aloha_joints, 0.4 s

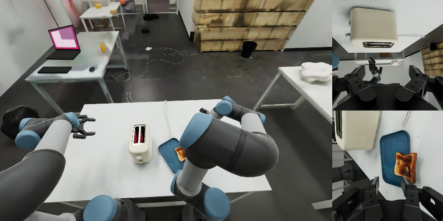R joints -214 -84 115 -81 -69 -67, 383 -239 188, -28 63 -72, 31 -65 -69, 42. L joints -152 -88 115 -93 -152 -59, 400 366 303, 24 -87 -44, 97 23 7, 85. Camera -85 -33 973, 66 -3 -75, -5 -100 -1
[-2.658, -1.538, 2.007, -1.621, -2.648, -1.023, 1.00, -3.739, -1.473, 2.004, -1.415, -1.201, -1.170, 0.50]

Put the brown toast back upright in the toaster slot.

[-2.658, -1.538, 2.007, -1.621, -2.648, -1.023, 1.00, -3.849, -1.131, 2.114, -1.575, -1.091, -1.268, 0.50]
